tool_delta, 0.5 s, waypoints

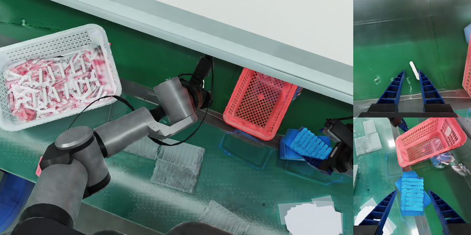R 375 1032 252, -47 81 35, 60 0 80, 85. L 66 1120 451, 25 83 49, 89 0 -45, 37. Camera 1129, 0 95 30, 100 0 0

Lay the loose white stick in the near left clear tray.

R500500500501500499501 L500496498500500500464
